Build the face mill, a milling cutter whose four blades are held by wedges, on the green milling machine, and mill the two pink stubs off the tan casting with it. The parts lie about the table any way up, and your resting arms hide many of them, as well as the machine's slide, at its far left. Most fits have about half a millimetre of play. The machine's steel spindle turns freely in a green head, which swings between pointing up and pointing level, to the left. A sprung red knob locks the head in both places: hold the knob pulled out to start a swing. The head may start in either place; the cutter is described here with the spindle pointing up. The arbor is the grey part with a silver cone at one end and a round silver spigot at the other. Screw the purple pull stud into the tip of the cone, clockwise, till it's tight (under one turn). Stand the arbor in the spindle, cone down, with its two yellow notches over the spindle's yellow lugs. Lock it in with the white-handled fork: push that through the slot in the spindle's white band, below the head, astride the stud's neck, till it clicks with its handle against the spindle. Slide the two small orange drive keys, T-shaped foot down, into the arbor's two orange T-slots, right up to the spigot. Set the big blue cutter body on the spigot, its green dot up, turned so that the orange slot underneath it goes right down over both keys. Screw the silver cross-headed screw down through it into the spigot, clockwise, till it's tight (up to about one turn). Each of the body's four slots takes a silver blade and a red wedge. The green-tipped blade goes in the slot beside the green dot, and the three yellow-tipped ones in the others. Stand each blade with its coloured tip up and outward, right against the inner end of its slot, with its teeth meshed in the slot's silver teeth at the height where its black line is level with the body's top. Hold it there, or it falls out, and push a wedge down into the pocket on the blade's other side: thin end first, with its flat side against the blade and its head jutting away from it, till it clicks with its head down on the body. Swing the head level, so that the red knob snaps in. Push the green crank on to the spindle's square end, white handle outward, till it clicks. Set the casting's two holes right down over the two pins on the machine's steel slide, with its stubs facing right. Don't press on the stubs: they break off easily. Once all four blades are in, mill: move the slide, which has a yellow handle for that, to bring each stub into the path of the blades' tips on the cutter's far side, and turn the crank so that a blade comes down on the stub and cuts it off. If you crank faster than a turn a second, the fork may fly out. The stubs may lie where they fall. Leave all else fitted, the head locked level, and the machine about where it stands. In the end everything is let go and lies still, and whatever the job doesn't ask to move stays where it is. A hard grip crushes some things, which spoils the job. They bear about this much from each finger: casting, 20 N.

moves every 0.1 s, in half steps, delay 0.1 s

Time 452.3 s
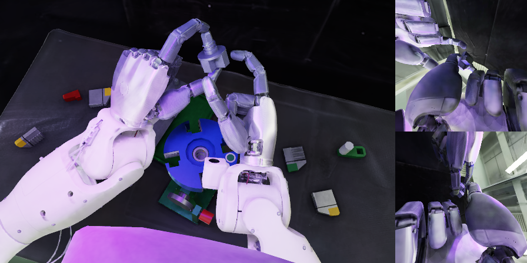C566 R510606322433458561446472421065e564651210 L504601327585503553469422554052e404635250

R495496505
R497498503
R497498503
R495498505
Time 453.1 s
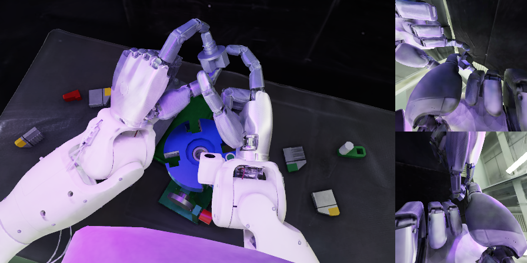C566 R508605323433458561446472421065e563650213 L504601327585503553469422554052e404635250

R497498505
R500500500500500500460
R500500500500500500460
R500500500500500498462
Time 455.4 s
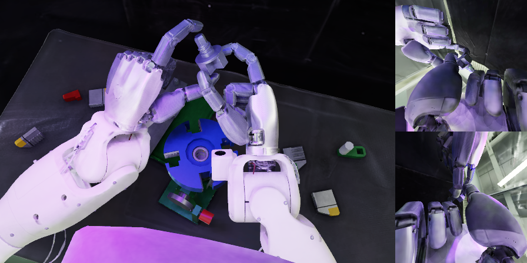C566 R507603323423465552448489415042e569648214 L501601325585503553469422554068e402634248

R500498498508494488490 L477502487
R502496498507494486490 L480512494503502505500
R501496496505496487490 L484522502507506511500
R499496496506496488490 L484524503509506512500
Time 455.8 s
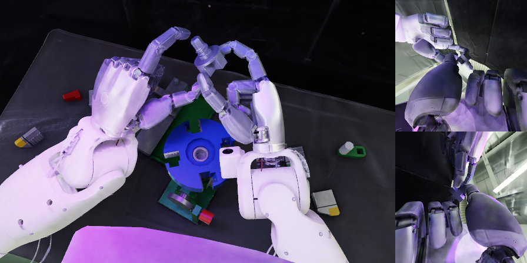C566 R507602322417470547451498413042e572646215 L497602323585504552472420553068e397631246

R500498498508496488490 L486524503509506512500
R500498498508496488490 L486524503508506510500
R499496496508494488490 L486522503508506510500
R499496496507494486490 L486524503507506513500
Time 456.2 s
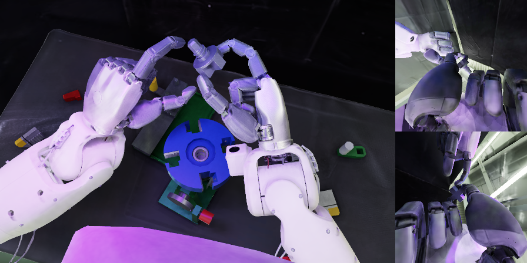C566 R507602321413475543454508412042e575644216 L494607324587508548481415549068e393628246

R500496498505496487490 L484524502507506513500
R500496498506496488490 L484524502508506510500e498502492
R500498498508496488490 L486524503508506510500e502508491
R501496494512492479490 L494514501503504505500
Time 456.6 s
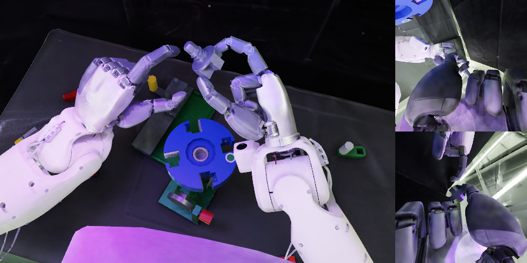C566 R507601321410481539458516411042e579641218 L490612325589513545491411544068e391626246

R500492492516488472490
R501492494518488469490
R499492494518488469490
R498492492516490470490 Le510516490
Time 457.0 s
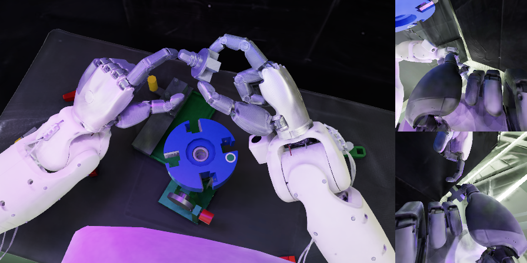C566 R507599319404497529472535411042e584636220 L490613325589514544493410543068e392627245

R500490492516490470490 Le511520487
R500490492518488469490
R501492494518488469490
R501492494518488469490
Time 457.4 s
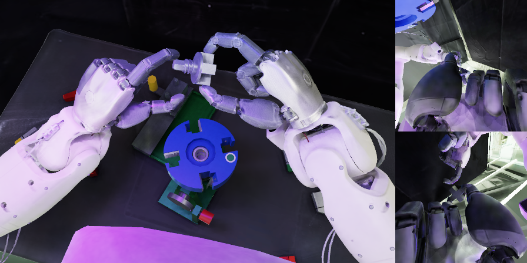C566 R506598317404516522489551415042e589629224 L490613325589514544493410543068e393628244

R498490492518488469490
R498492492516488470490
R501494494516490470490 Le510516490
R501498494518490469490 Le510516490
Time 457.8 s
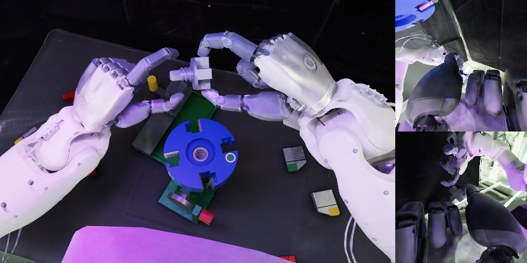C566 R506596315408536516510561422042e592622229 L490613325589514544493410543068e393629244

R498502492518488469490
R498508492518488469490
R501512494518488471490
R501516494516488470490
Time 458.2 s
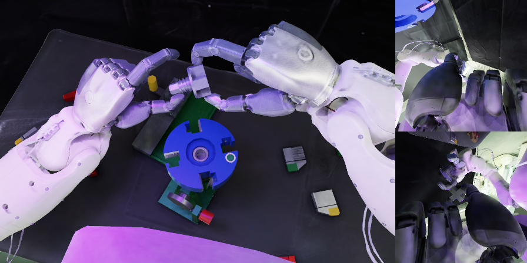C566 R506598314418555514532567433042e594615232 L490613325589514544493410543068e394630243

R498520492516488470490e511458514
R498522492518488469490e513456511
R501522494518490469490 Le508510492
R499522494518490471490 Le508512492
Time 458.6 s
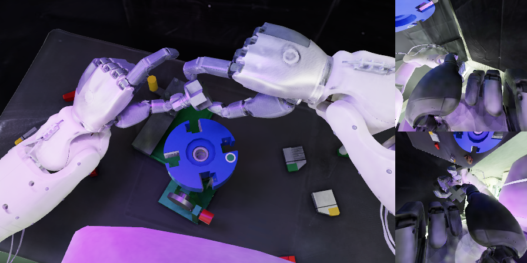C566 R505602312431571515554564445042e595607235 L490613325589514544493410543068e394631243

R498524492518488471490
R498522492518488469490e508444510
R498522492516488470490e514422509
R501520494518488469490
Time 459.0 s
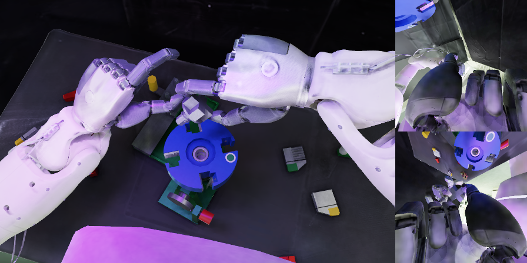C566 R505608310448583520572556459042e596599237 L490613325589514544493410543068e395632242

R498522492518488469490
R498522492518488471490
R498522492518488471490
R498522492518488469490
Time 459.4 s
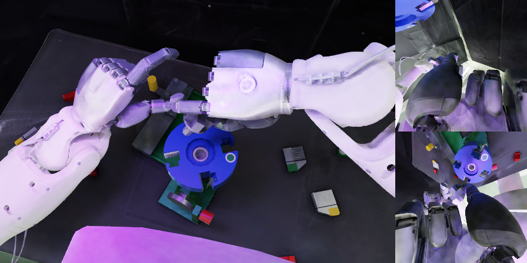C566 R505614308466590528587542473042e597586239 L490613325589514544493410543068e395632242

R496522493518488469490
R497512497511494483490
R499510496509494486490e490456502
R499518496512492479490e487444505
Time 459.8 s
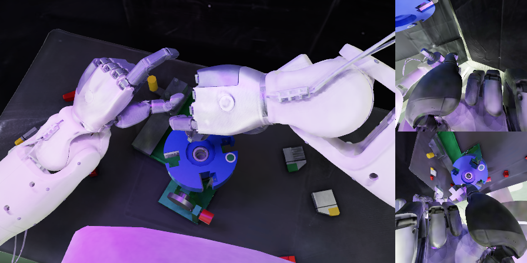C566 R504618307480592535595527483042e595579241 L490613325589514544493410543068e395632242

R497510497511494483490
R497512497509494484490
R499516496510492481490e482458504
R499514494511492483490e482450502 Le507508494
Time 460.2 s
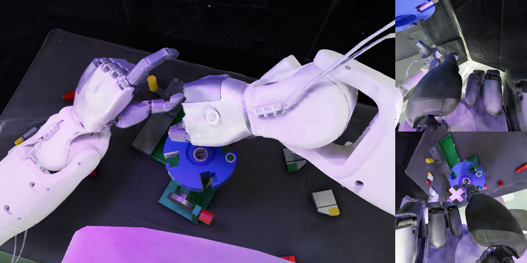C566 R504621306490591541598516489042e593572242 L490613325589514544493410543068e395632242

R497506497508496488490 Le507508494
R498508498505498493490
R500512500503498495490
R500512500e483460498
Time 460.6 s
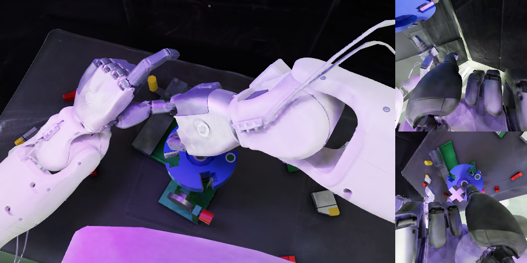C566 R504623305497589545600507493042e590565242 L490613325589514544493410543068e396633241

R498510498502498498490e479450497
R498504500505498495490
R500506500
R500506500
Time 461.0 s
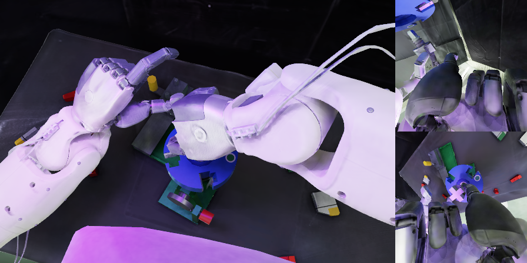C566 R504626305499588547600504495042e586558242 L490613325589514544493410543068e396633241

R500508500502498498490e479462497
R500508500e472454496
R498502500503500497490
R498506498
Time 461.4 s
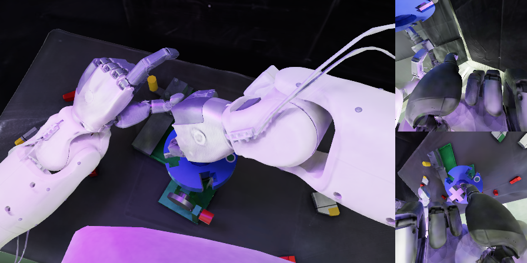C566 R504627305500588548600502496042e583553242 L490613325589514544493410543068e396633241

R500506500502498498490
R500506500e479474499
R500506500502500498490e475468497
R500504500
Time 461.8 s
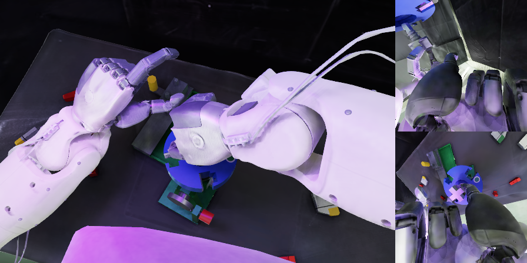C566 R504629305502587549600500496042e581551242 L490613325589514544493410543068e396633241

R500506498502498498490
R500504500
Re487486499
Re489486498
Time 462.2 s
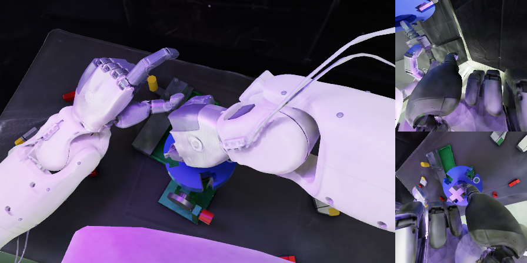C566 R504630305503587550600498497042e579549242 L490613325589514544493410543068e396633241

hold
hold
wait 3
R500502500496502499490
R500506500493502495490
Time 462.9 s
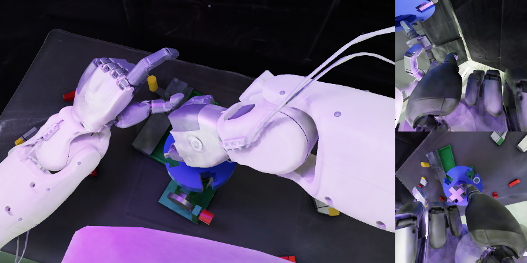C566 R504630305503587549600498497042e578547242 L490613325589514544493410543068e396633241

R500508500495500495490
hold
Re490490500
Re489490498
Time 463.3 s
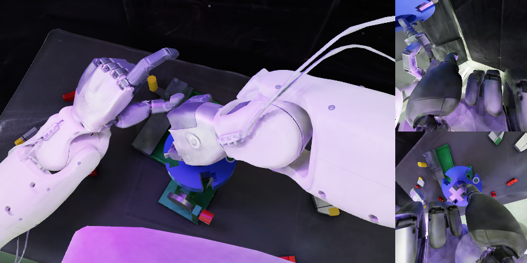C566 R504631305505588547600496497042e576547243 L490613325589514544493410543068e396633241

hold
hold
R502500498
hold
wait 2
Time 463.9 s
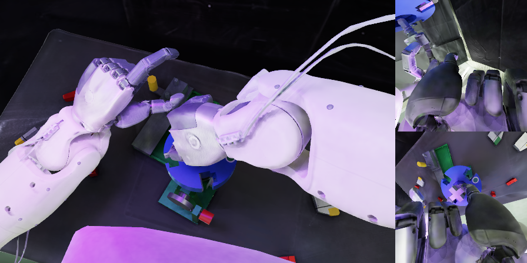C566 R504631305505588547600496497042e575546242 L490613325589514544493410543068e396633241

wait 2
R500502500
R500506500
R500508500
R500506500
R500506500e486490501
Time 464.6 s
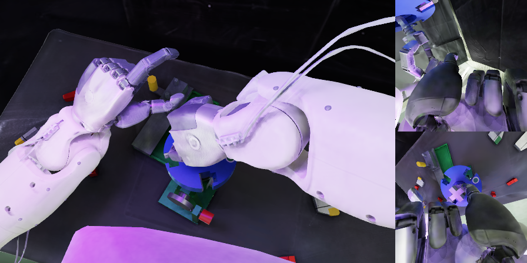C566 R504632305505588547600496497042e575546243 L490613325589514544493410543068e396633241

R500508500e484488500
R500506500
R500504500
R500506500
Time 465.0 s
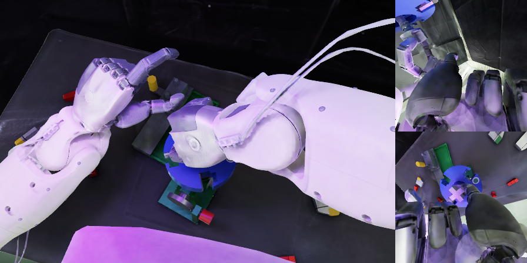C566 R504633305505588547600496497042e573545243 L490613325589514544493410543068e396633241

R500508500
R500508500
R500506500
R500506500e488494501
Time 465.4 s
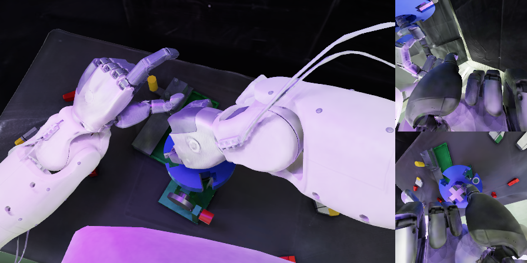C566 R504634305505588547600496497042e573545243 L490613325589514544493410543068e396633241

R500506500e486492501
R498506500
R500506500
R500506500
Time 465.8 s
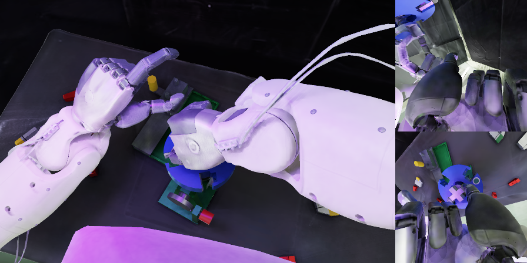C566 R504636305505588547600496497042e571545244 L490613325589514544493410543068e396633241

R500508500
R500508500
R500506500
R500506502
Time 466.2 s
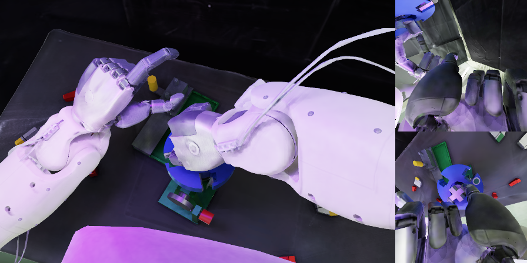C566 R504637305505588547600496497042e571545244 L490613325589514544493410543068e396633241

R500508500
R500508500
R500506500
hold
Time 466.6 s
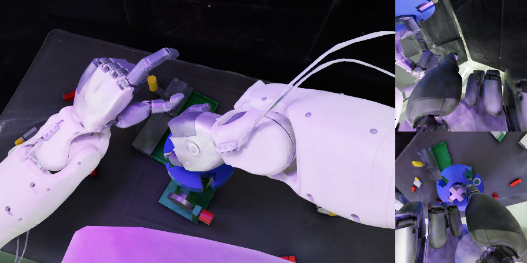C566 R504638305505588547600496497042e571546245 L490613325589514544493410543068e396633241

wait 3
L498508498484500500500
L495516497467502497500
L495518497462502496476
L495518497465500498476
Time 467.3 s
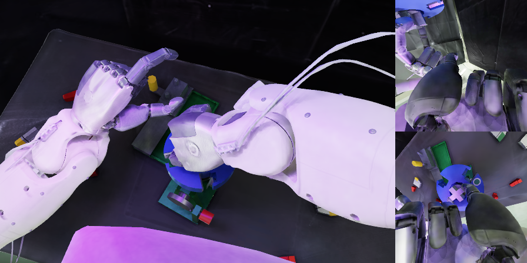C566 R504638305505588547600496497042e571546245 L489615324589520540492418557062e394632239

L495516497465500498493
L495518497463500498500
L495518495463500498500
L495518495464500496500
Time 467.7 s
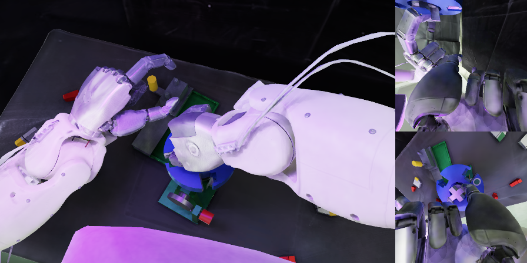C566 R504638305505588547600496497042e571546245 L489619324590528533491438578045e391630237

L495518497464500496500
L495516497463500498500e482480502
L495516497463502498500e482478504
L495518497465502498500
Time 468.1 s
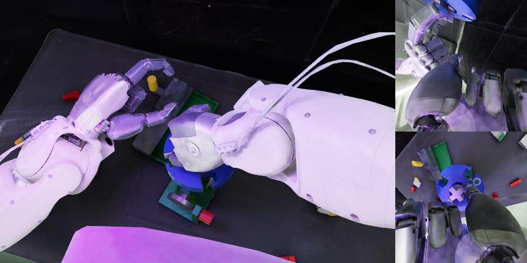C566 R504638305505588547600496497042e571546245 L488622323591534524490463592045e388627236

L495516497464500496500
L495518497462500496500
L495518497463500498500
L495516497465500498500
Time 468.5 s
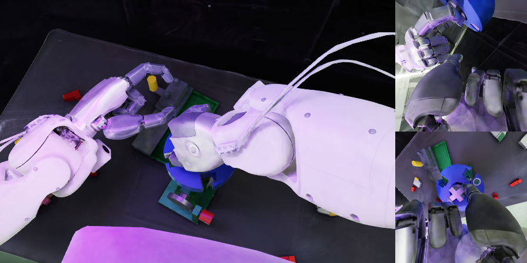C566 R504638305505588547600496497042e571546245 L487626322592537513490490599045e387626236

L495516497465502498500
L495516497463502498500
L493516497463500498500
L495516497464500496500e491482514
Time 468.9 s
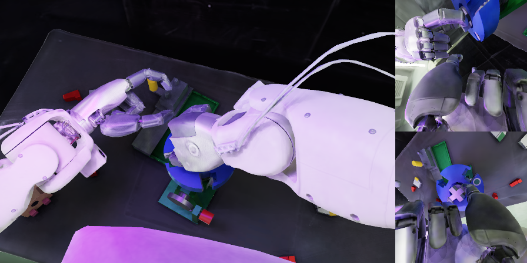C566 R504638305505588547600496497042e571546245 L486630321593537501491519598045e386625237

L495516497464500496500e489478517
L493518497465500498500
L495518497465502498500
L496516499463502498500
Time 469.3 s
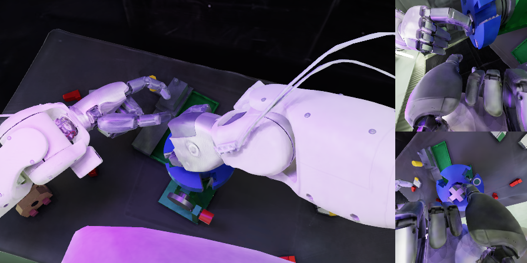C566 R504638305505588547600496497042e571546245 L485633320594533493492542590045e385622240

L496514499463500498500e488466527
L497516497464500496500e484458528
L492516500465500498500
L495516497465500498500
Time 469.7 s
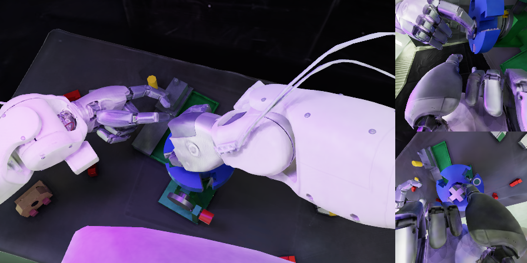C566 R504638305505588547600496497042e571546245 L484637320595526482495569572045e384616245

L495516497465500498500e487444536
L492516500465500500500e486434540
L493504504482500500500
L497504503483500498500
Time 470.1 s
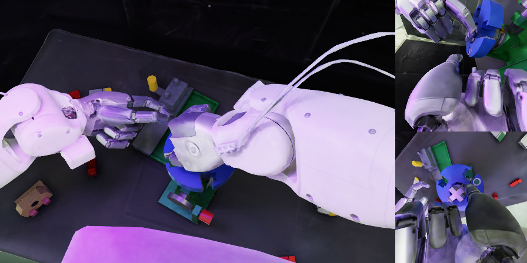C566 R504638305505588547600496497042e571546245 L483640319595519476496585553045e382608251

L497512497473500498500
L496508499479500499500e499460525
L495504503481500498500
L496506501479500499500
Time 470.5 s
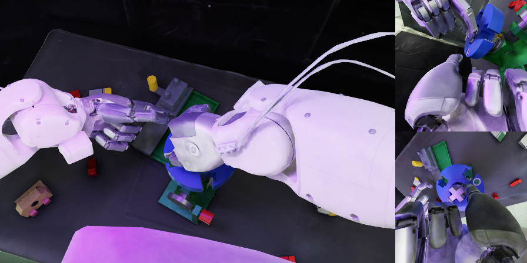C566 R504638305505588547600496497042e571546245 L483642318595513473498593538045e383602255

L498508498481502498500
L498504500485502499500
L498502500485500499500
L498504500485500499500
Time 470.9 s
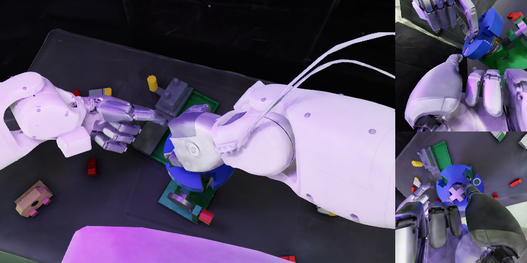C566 R504638305505588547600496497042e571546245 L482644318595509470499597526045e384597259

L498504500487500499500
L500502500487500499500
L500506500485500499500
L500500502494500499500
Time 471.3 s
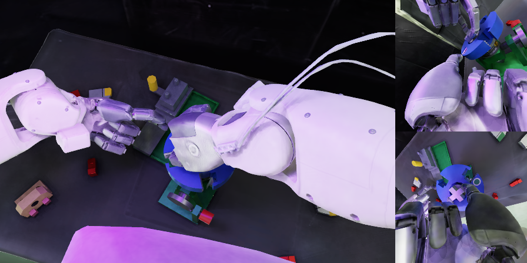C566 R504638305505588547600496497041e571546245 L482646318595504470500599514045e385593262

L502500500496500499500
L502504498490500500500
L503504497488502501500e512478518
L506502499491502498500
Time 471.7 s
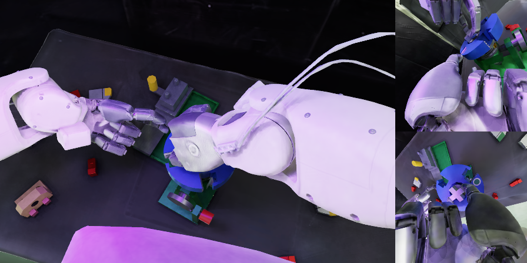C566 R504638305505588547600496497041e571546245 L482647318595501470501600507045e387590265

L506504499491500498500
L503506497490500500500
L502502498492500500500e511478514
L502498500
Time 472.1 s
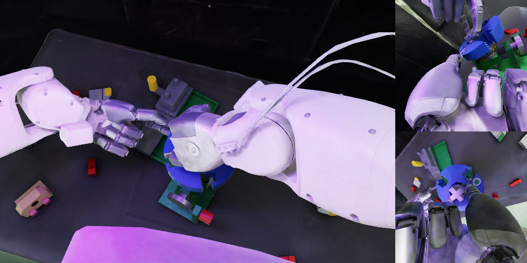C566 R504638305505588547600496497041e571546245 L483648317595498469501600500045e389587267

L500496502
hold
hold
L506500499
L514498497
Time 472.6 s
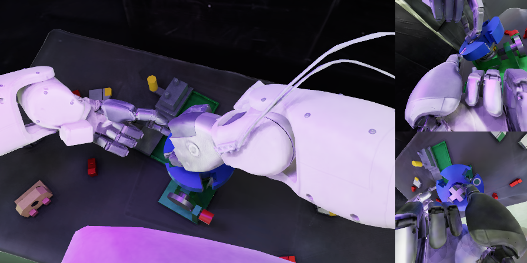C566 R504638305505588547600496497041e571546245 L483647317595498469502600499045e390586269

L516498497
L512498497e513480513
L511498495e514474515
L512494497
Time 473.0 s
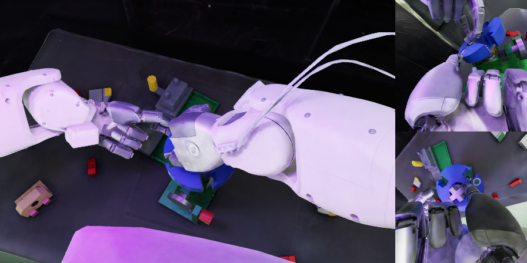C566 R504638305505588547600496497041e571546245 L486647316595498469502600498045e391584270

L508498498
L506498499
L508498498e513480511
L508500498e518476515
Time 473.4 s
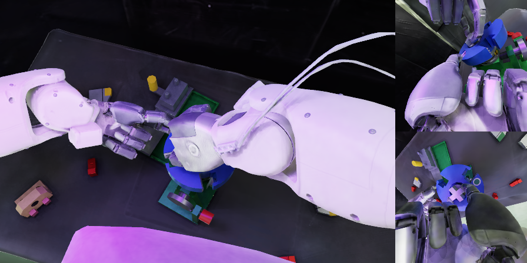C566 R504638305505588547600496497041e571546245 L487647316595498469502600499045e392582271

L508498498
L508498498
L506500499
L506500499e515484511
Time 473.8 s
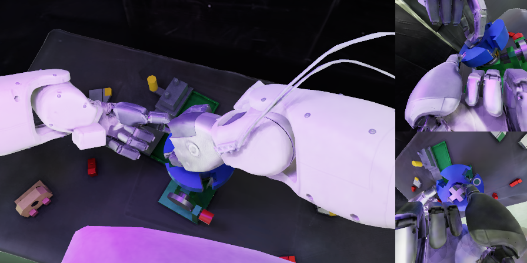C566 R504638305505588547600496497041e571546245 L489647315595498469502600499045e395579273

L508500498e517478513
L508498498
L506498499
L506500499
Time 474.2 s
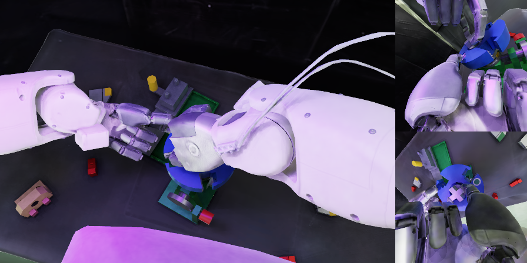C566 R504638305505588547600496497041e571546245 L490647315595498469502600499045e397576274

L506500499e516484509
L506500499e519480510
L504496499500502500460
L502500500500502500460
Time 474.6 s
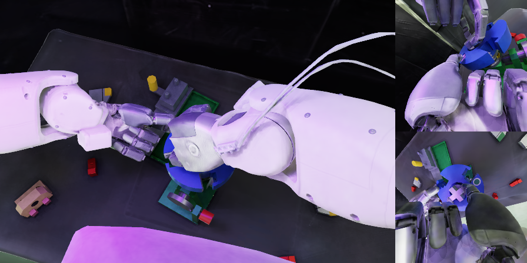C566 R504638305505588547600496497041e571546245 L491647315595498469502600499036e399574275

L500500500500500500476
L500500500500500500476
L500500500500500500476
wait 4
R502500500500512500490 L498500498500494500490
R502500500500522500490 L495500495500486500490
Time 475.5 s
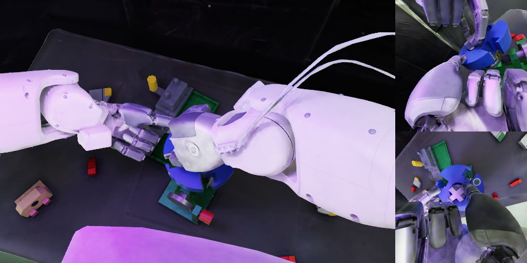C566 R504638305506588546600496495041e571546245 L491647314595498470502600499027e399574275

R500500500500518498490 L495500495500486500490
R500500500500518498490 L495500497500488500490
R502500500500520500490 L495500495500488500490e494488493
R502500500500520500490 L495500495500488500490e494488493
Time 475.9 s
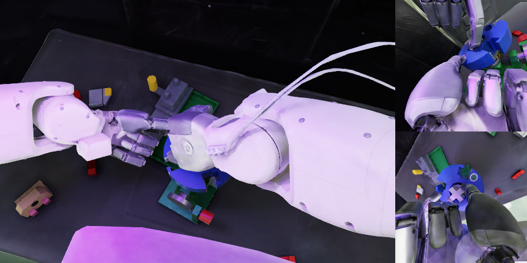C566 R504639304513588545598496480041e570545245 L490647313598498479502600499027e395573273

R500500500500512500490 L497500497500494500490
R500500500500512500490 L497500497500492500490
R502500500500518500490 L497500495500488500490
R500500500500520500490 L495500495500488500490
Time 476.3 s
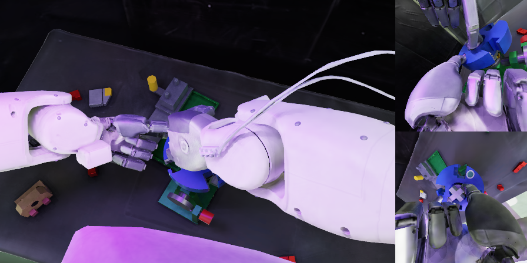C566 R504639304518589543595496468041e569545245 L490647312599498487502600499027e394572271

R500500502500512500490 L497500497500492500490
R500500502500512500490 L497500497500492500490
R500500502500518500490 L497500495500490500490
R500500500502520500490 L496500493500488500490
